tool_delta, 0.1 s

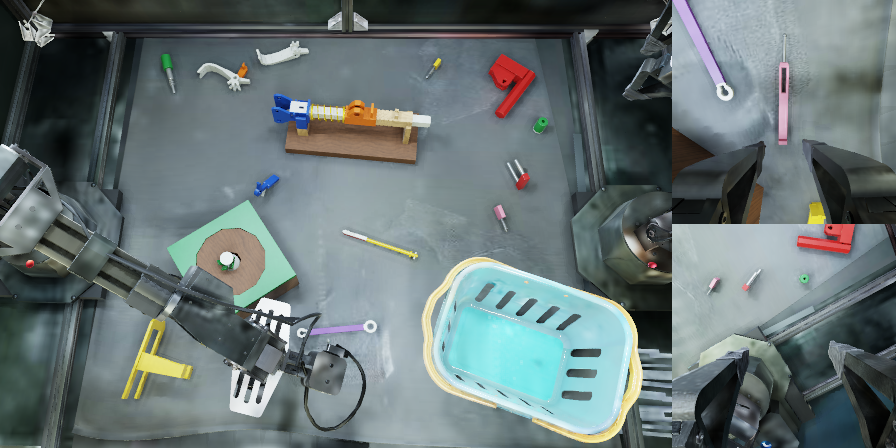R 370 580 397, -22 97 13, 48 -1 88, 61. L -122 827 65, -4 100 0, -23 -1 -97, 32. Camera 862, -2 95 32, 100 2 0

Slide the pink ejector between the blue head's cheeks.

R500500500500500500501 L495498516501497500498
